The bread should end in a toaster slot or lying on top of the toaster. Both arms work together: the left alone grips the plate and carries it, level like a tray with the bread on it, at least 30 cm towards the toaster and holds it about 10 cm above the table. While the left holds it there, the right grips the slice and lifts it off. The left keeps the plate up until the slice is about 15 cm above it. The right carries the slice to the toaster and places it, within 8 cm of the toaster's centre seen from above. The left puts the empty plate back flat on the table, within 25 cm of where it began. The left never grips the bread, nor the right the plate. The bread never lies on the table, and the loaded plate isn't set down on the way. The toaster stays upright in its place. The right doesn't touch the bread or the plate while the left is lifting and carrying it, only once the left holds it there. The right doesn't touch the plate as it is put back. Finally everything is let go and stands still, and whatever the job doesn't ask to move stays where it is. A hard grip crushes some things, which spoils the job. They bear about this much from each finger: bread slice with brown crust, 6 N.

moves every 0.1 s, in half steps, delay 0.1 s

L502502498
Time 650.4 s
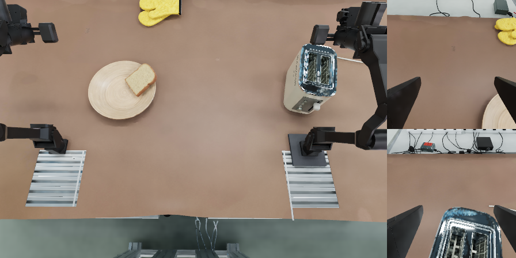C569 R621658409501562579600503496087 L360669409504569573600494500087

L510504494500500496500
L520508488500498490500
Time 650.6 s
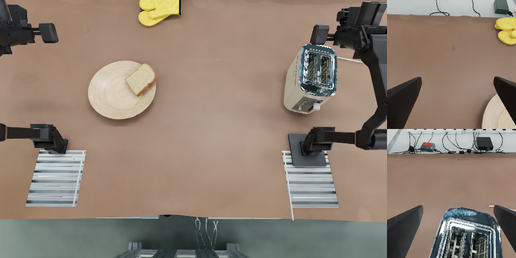C569 R621658409501562579600503496087 L361670409505569572600494500086

L532512480500496486500
L538518472498494484500
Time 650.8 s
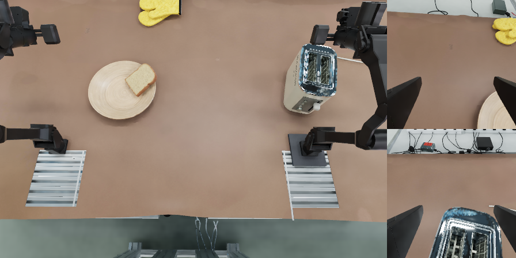C569 R621658409501562579600503496087 L363671407507569572599490501086

L544524466498494480500
L548528461498492476500
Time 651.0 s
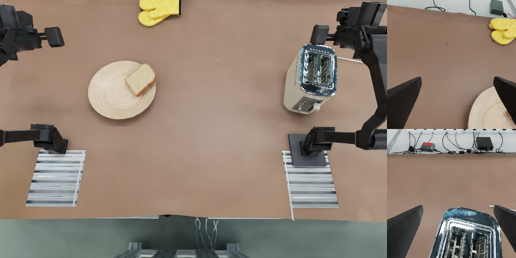C569 R621658409501562579600503496087 L368673404509569572599484503086

L552534457496492472500
L555536449496490470500
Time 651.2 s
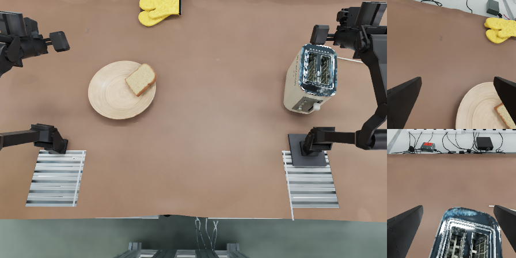C569 R621658409501562579600503496087 L373676400512569572597476506086

L553540445494490470500
L551544441494490468500
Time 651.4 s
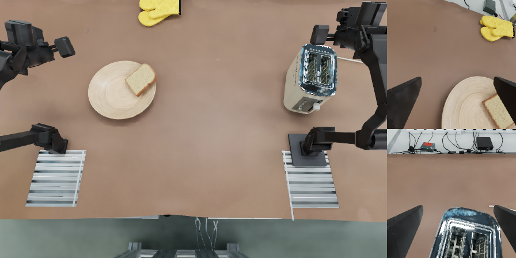C569 R621658409501562579600503496087 L379679395517568571594467510086

L547550438492490466500
L545552438492490464500
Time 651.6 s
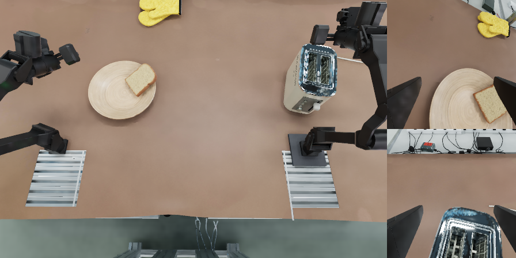C569 R621658409501562579600503496087 L384684388521568570589457514086

L541556438490488464500
L537558438488488466500
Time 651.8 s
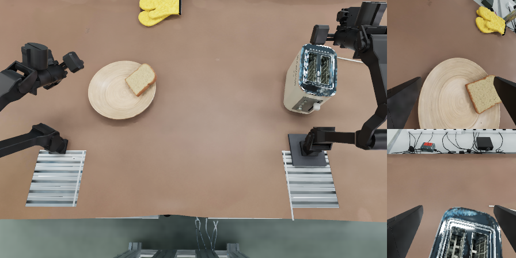C569 R621658409501562579600503496087 L389689382527567569583448519086

L531560438488490466500
L527558442488490466500
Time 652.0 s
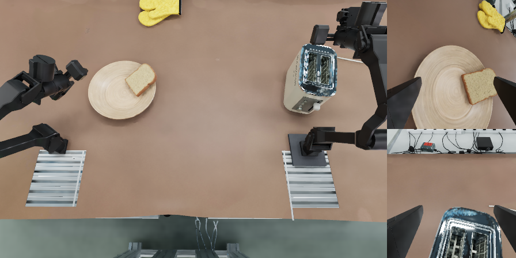C569 R621658409501562579600503496087 L393695376531566568575439525086

L523560446486488466500
L521560448486490468500
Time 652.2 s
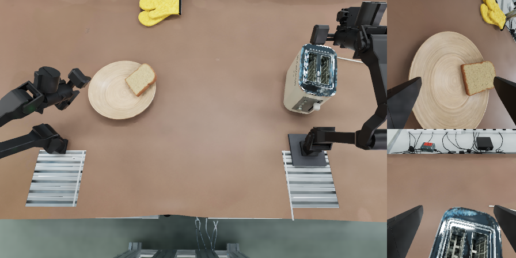C569 R621658409501562579600503496087 L396700370536565567567433530086

L517558452486490470500
L514554458488492472500
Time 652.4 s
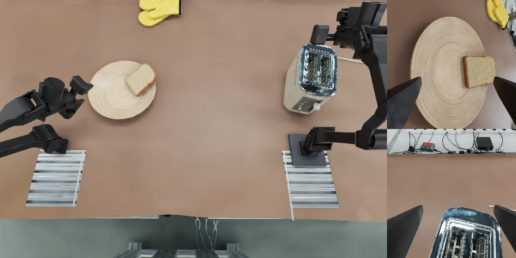C569 R621658409501562579600503496087 L398706365540564565558427536086

L512550464488492474500
L510548468488492476500
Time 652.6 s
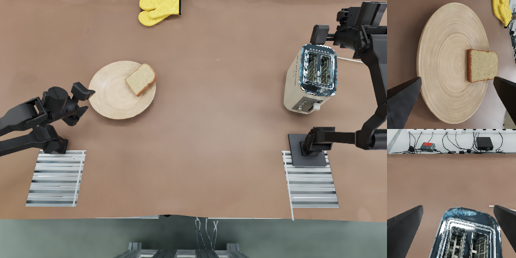C569 R621658409501562579600503496087 L399711360544563564550424541086

L508542472488494480500
L506536478490496484500
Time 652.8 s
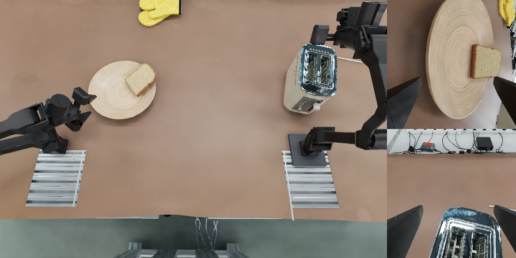C569 R621658409501562579600503496087 L400715357547562563543422545086

L504528484492496486500
L504518488494496490500
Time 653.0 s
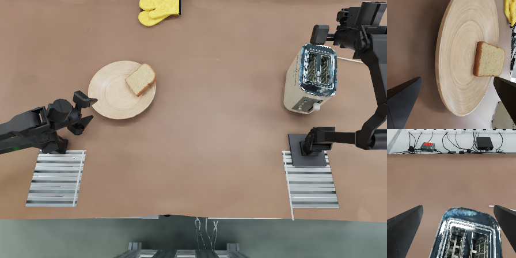C569 R621658409501562579600503496087 L401719355549562562539421548086

L502512492496498494500
L502504498
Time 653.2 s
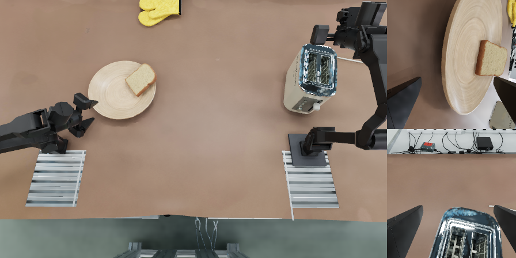C569 R621658409501562579600503496087 L401720354550561561535421550086

hold
hold
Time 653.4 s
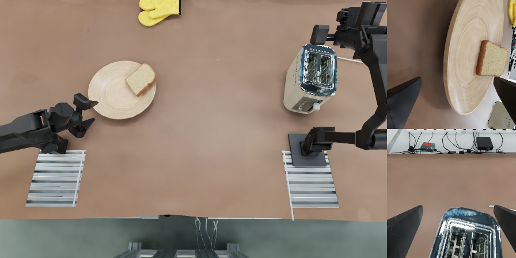C569 R621658409501562579600503496087 L401721354550561561535421550086

hold
hold
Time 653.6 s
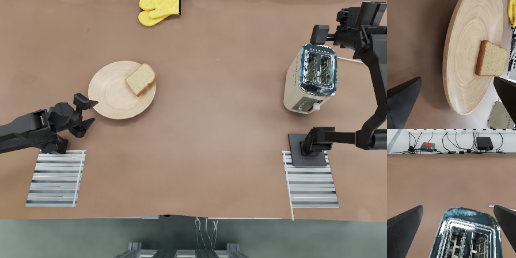C569 R621658409501562579600503496087 L401720354550561561535421550086

R500500500500500500460 L508504506500500500470
R500500500500500500460 L512512514500500500470
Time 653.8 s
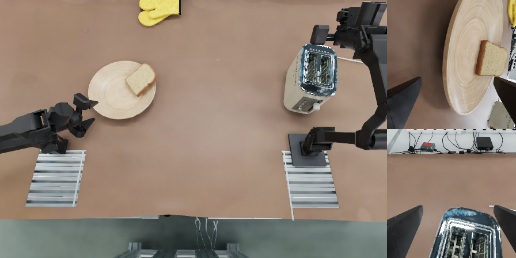C569 R621658409501562579600503496079 L401720354551560561534420550080

R500500500500500500464 L516514520502500498483
R500500500500500500486 L514518518502500498505
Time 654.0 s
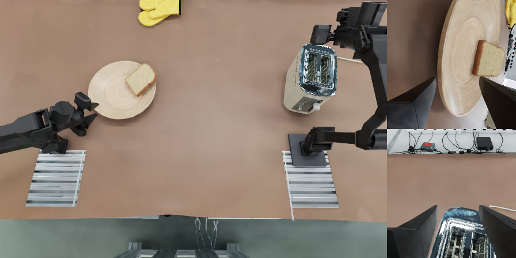C569 R621658409501562579600503496039 L403721356552559562533420550054

R500500500500500500507 L516516518
L514518518
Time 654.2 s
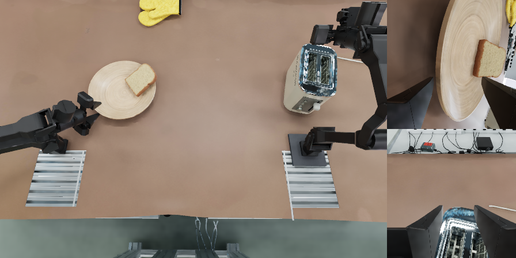C569 R621658409501562579600503496036 L404722358552558562532419549057

L514518518
L514518518
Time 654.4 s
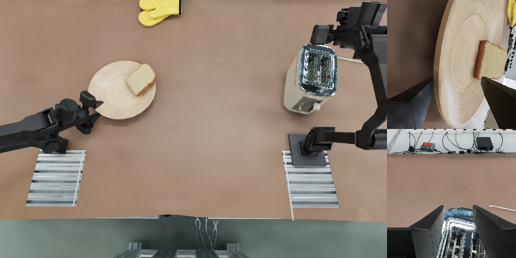C569 R621658409501562579600503496035 L406724360552558562532419549056

L508510512500500500460
L502502502500500500460
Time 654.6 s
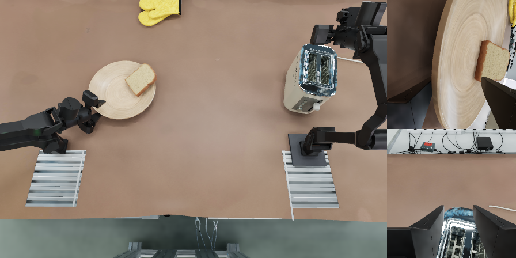C569 R621658409501562579600503496035 L407726361552559562533419550049

L498502498500500500460
L502498500502500500480
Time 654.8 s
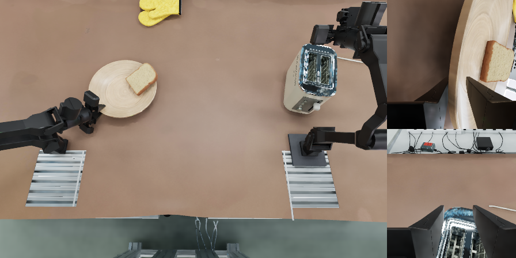C569 R621658409501562579600503496035 L407727361551560561534420550013

L500498502502500500494
L500498502500500500494
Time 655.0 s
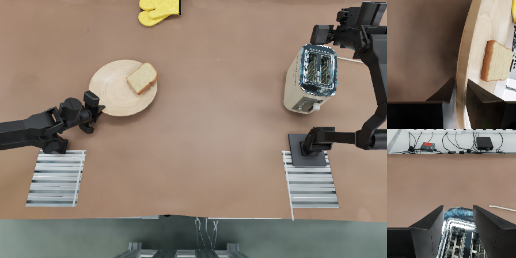C569 R621658409501562579600503496035 L407727361551560562534420550006

L500500502500498500494
L506494506504500498494
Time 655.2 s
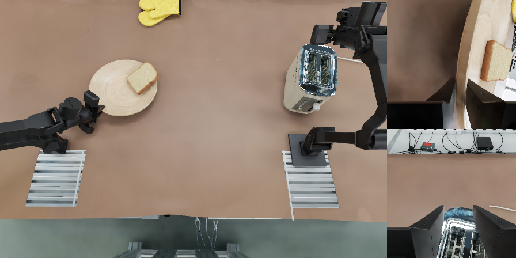C569 R621658409501562579600503496035 L407727361551560561534420550006

L510488510506500496494
L510486512506500494494
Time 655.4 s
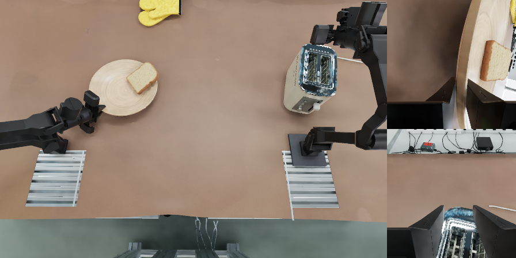C569 R621658409501562579600503496035 L407727362551559562533419549006

L512486510506500494494
L510488510506500494494
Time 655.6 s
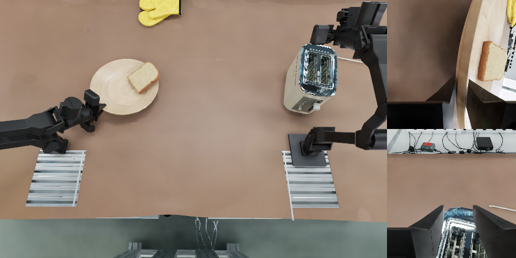C569 R621658409501562579600503496035 L408726363552557563532418547006

L510488510506500496494
L508488508
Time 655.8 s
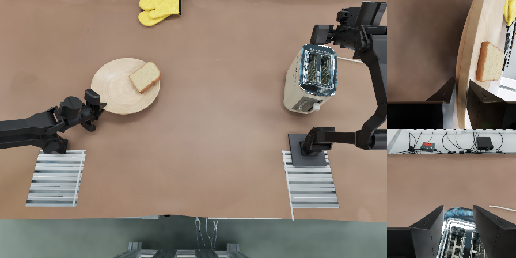C569 R621658409501562579600503496035 L409725364553555564531417546006

L508488508504500496494
L508488508504500494494
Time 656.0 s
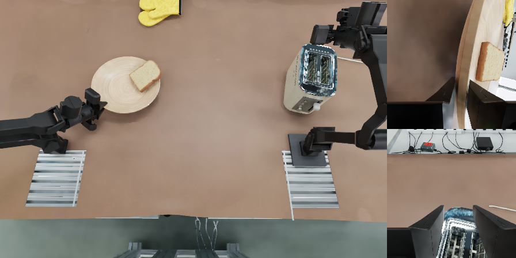C569 R621658409501562579600503496035 L410724364553554565531416545006

L508490506
L508490506504500496494
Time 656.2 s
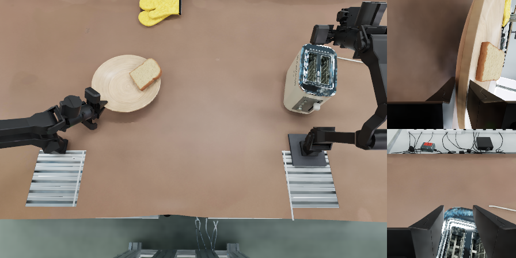C569 R621658409501562579600503496035 L410723365554553566529415544006

L508490506
L506490506504500496494
